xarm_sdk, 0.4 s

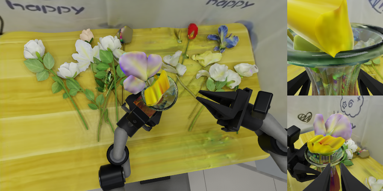R 448 -15 263, 54 82 -18, 84 -54 1, 14. L 474 76 158, 64 -77 0, -77 -64 -1, 64. Camera 409 187 658, 14 -15 -98, -13 -98 13
right.set_servo_cartesian([447.5, -15.4, 263.4, 176.1, -79.4, 61.0])
right.set_gripper_position(133)
left.set_servo_cartesian([474.3, 76.0, 158.3, -114.5, -89.6, -115.7])
left.set_gripper_position(605)

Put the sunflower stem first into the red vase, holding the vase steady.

right.set_servo_cartesian([446.5, -16.9, 263.2, 176.7, -79.6, 60.5])
right.set_gripper_position(132)
left.set_servo_cartesian([474.0, 76.0, 158.2, -118.5, -89.6, -111.7])
left.set_gripper_position(542)
